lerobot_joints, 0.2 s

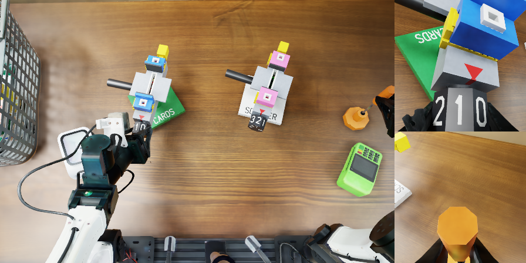R joints -45 90 57 -24 -51 -50, 346 -411 159, 79 32 -53, 36 -93 -2, 20. L joints -3 56 13 9 17 -17, 289 184 99, 78 -34 -53, -13 -91 39, 40. Camera 30 32 906, 30 1 -95, 0 -100 -1
{"right_j1.pos": -45.1, "right_j2.pos": 90.3, "right_j3.pos": 56.8, "right_j4.pos": -23.9, "right_j5.pos": -51.2, "right_j6.pos": -49.7, "right_grip.pos": 19, "left_j1.pos": -2.8, "left_j2.pos": 56.4, "left_j3.pos": 13.5, "left_j4.pos": 8.8, "left_j5.pos": 17.0, "left_j6.pos": -16.9, "left_grip.pos": 39}

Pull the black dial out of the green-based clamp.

{"right_j1.pos": -45.1, "right_j2.pos": 90.3, "right_j3.pos": 56.8, "right_j4.pos": -23.9, "right_j5.pos": -51.2, "right_j6.pos": -49.7, "right_grip.pos": 4, "left_j1.pos": 9.5, "left_j2.pos": 64.7, "left_j3.pos": 15.3, "left_j4.pos": 10.9, "left_j5.pos": 39.0, "left_j6.pos": -14.8, "left_grip.pos": 24}
